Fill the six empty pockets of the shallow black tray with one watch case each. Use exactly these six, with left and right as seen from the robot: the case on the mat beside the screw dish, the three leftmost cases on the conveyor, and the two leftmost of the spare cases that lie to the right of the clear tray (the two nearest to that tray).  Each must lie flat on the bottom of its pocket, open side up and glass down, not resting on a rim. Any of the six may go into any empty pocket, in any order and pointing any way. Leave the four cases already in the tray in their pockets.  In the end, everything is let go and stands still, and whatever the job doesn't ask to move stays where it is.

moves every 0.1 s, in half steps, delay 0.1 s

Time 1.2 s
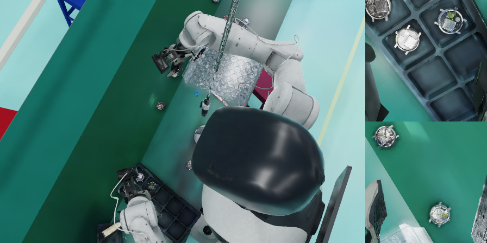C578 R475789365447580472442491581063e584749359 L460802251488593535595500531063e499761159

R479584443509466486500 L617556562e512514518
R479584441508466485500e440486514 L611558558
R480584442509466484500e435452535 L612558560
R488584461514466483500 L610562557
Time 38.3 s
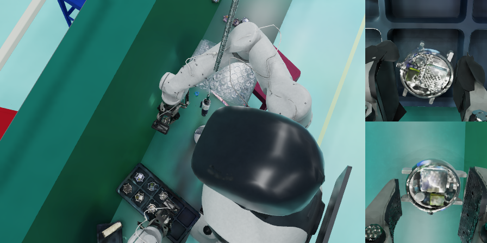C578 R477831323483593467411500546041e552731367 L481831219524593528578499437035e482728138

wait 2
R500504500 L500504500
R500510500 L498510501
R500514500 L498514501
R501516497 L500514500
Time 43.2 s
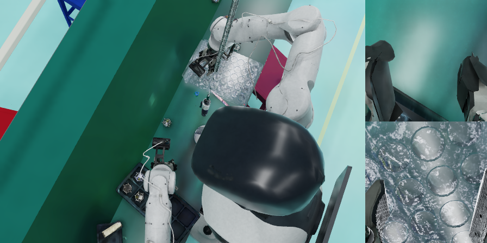C578 R520823383471593475433499574059e594715371 L480823280501593537600500498041e480758179

R600506592501520497500 L503504607502470499500
R602508588501520497500 L502508606500470500500
R604510587501518497500 L506510604499472498500
R600514585501518497500 L504512600499472498500
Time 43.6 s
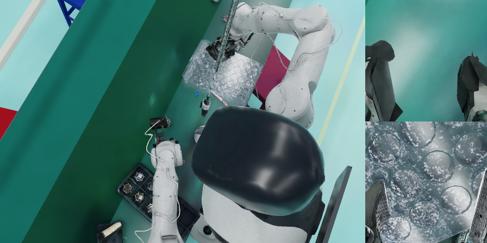C578 R536823399469593479442499581059e598712370 L480824299494593537598499517041e484762197

R597518582501518497500 L502516597500472500500
R578522565501514497500 L502520579500476500500
R563522554501512497500 L502522563499482498500
R543520538501508497500 L499520539497486499500
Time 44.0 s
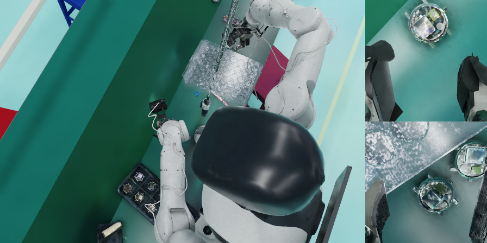C578 R555827415467593483452499588059e596715370 L481828321487593536593499537041e491761219

R531516529 L499514528498490501500
R514510513 L498508513
R507504505 L499502503
hold
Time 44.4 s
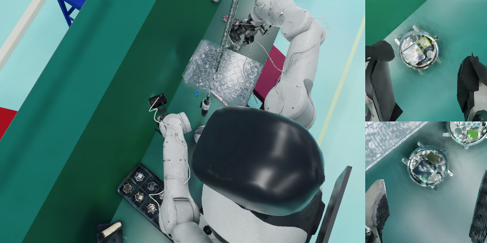C578 R560829420467593484455499589059e592719371 L481830326485593534591499542041e495759226

hold
hold
R500504500500502500496 L497504499500498500522
R499510498 L496508500500500500522
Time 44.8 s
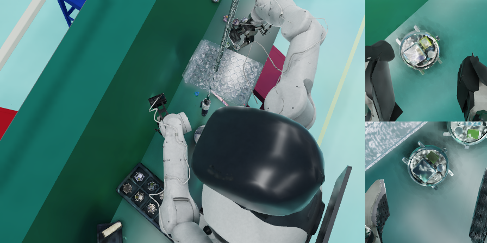C578 R560830420467593484455499589059e592719371 L481830325485593534591499542045e495759226

R500514496 L497510499500500500514
R500514496 L497510499
R501508497 L500506500
R499508498 L501508497
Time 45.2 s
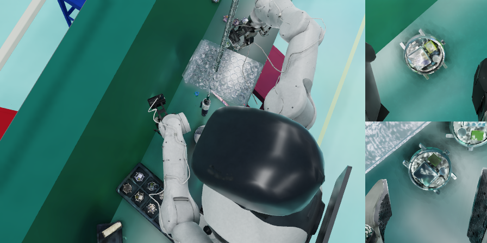C578 R561832420467593484455499589056e591721371 L480832325484593534591500542062e495758226

R500510500 L502510499
R499514498 L502512499e491496500
R499514498 L502512499e489494501
R499514498 L494510497
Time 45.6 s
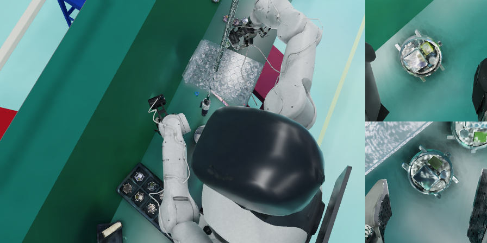C578 R560834420467593484455499589056e590722371 L480833326485593535591499542062e494758227

R499514498 L493514495
R499512498 L498512496
R499510498 L501512497
R500510500 L503512501
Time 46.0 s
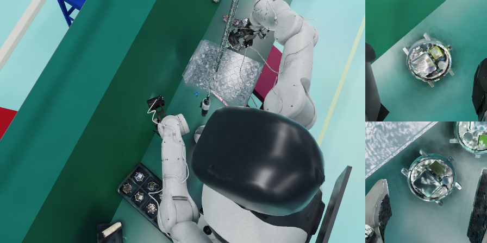C578 R560837419467593484455499589056e588725370 L479835325484593534591500543062e494758227

R500512500 L502516499
R500512500 L504516498
R499512498 L504518498
R499508498 L505512497
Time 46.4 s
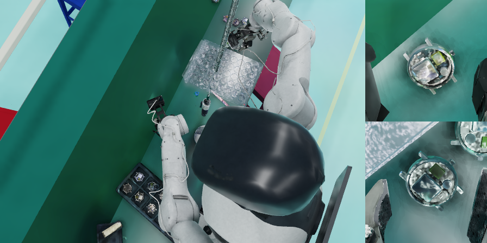C578 R560839419467593484455499589056e586727370 L478837325484593534591500542062e494757228

R499506498 L505512497
R500506500 L504514500e495496503
R500508500 L506516499e493494504
R500506500 L497510499
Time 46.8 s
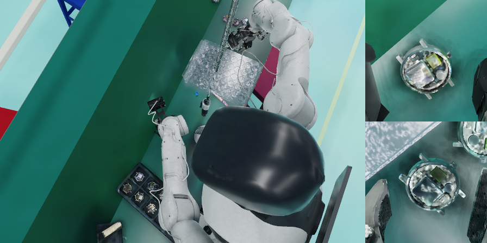C578 R560840419467593484455499589056e586728370 L479840325485593534591499542062e494757228

L499508498
L502508499
L503506501
L504504500
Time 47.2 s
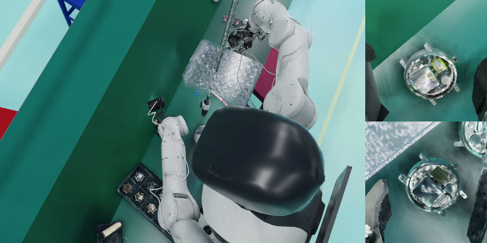C578 R561841419467593484455499589056e585729370 L478841325484593534590500543062e494757229

L504502500
hold
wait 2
R500500500500500500469 L502502499501500497463
R500500500500500500469 L502502499501500497463
